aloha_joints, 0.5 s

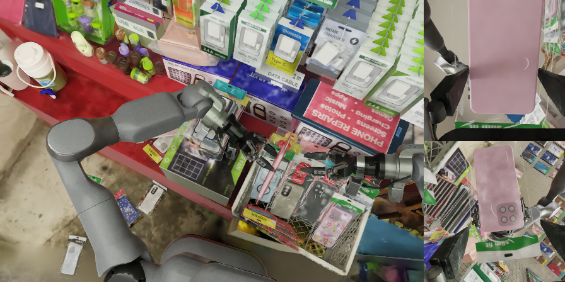R joints -95 -31 55 94 -72 36 72, 406 -123 604, -13 93 -34, -70 16 70, 88. L joints 133 49 -91 -92 69 -26 -65, 390 -57 570, -36 -92 -15, 70 -16 -69, 82. Camera 137 60 1392, 31 9 -95, 29 -96 0
[2.322, 0.852, -1.593, -1.599, 1.207, -0.451, -1.136, 0.93, -1.656, -0.541, 0.962, 1.635, -1.253, 0.629, 1.260, 1.00]

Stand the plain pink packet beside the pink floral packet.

[2.321, 0.852, -1.592, -1.599, 1.208, -0.452, -1.137, 0.45, -1.674, -0.639, 0.952, 1.666, -1.157, 0.559, 1.186, 1.00]
